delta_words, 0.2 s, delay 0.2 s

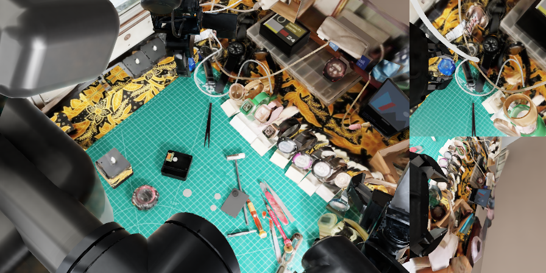R 337 858 338, 36 57 74, 89 2 -45, 107. L -45 997 709, 9 100 -1, -12 0 -99, 47. Camera 1011, 0 89 46, 100 0 0

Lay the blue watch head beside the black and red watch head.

L left 1 up 11 near 2 tipaway 0 close 45
